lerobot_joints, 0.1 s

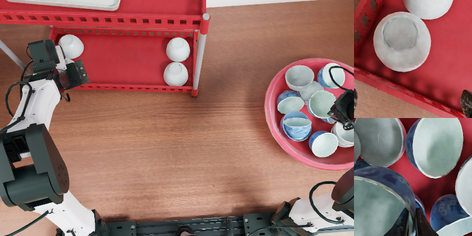R joints -41 97 71 -56 -17 8, 286 -424 123, 29 12 -95, -68 -67 -29, 5. L joints 11 109 74 -22 -2 -6, 462 345 94, 51 13 -85, 30 -95 3, 90. Camera 33 38 899, 33 -2 -95, -6 -100 0
{"right_j1.pos": -41.0, "right_j2.pos": 96.5, "right_j3.pos": 70.7, "right_j4.pos": -55.6, "right_j5.pos": -16.9, "right_j6.pos": 7.6, "right_grip.pos": 5, "left_j1.pos": 10.8, "left_j2.pos": 108.9, "left_j3.pos": 74.0, "left_j4.pos": -22.5, "left_j5.pos": -2.1, "left_j6.pos": -6.2, "left_grip.pos": 93}

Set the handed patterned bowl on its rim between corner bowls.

{"right_j1.pos": -40.2, "right_j2.pos": 95.1, "right_j3.pos": 69.3, "right_j4.pos": -54.7, "right_j5.pos": -17.8, "right_j6.pos": 8.1, "right_grip.pos": 0, "left_j1.pos": 10.6, "left_j2.pos": 107.8, "left_j3.pos": 73.0, "left_j4.pos": -22.1, "left_j5.pos": -0.2, "left_j6.pos": -7.2, "left_grip.pos": 93}
